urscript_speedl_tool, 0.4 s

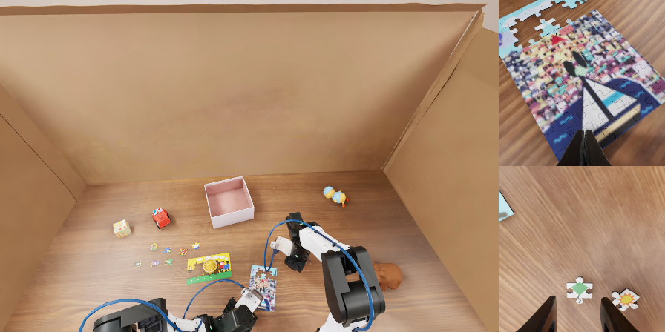R 165 878 331, 0 100 -1, 54 1 84, 30. L -2 893 198, 48 69 54, 74 1 -67, 2. Camera 909, -1 72 70, 100 1 0

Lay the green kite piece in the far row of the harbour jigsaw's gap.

speedl(in_tool([-0.005, 0.001, 0.022, 0.00, 0.00, 0.00]), a=5) # right
rq_move(172) # right
speedl(in_tool([0.000, 0.000, 0.000, 0.00, 0.00, 0.00]), a=5) # left
rq_move(248) # left
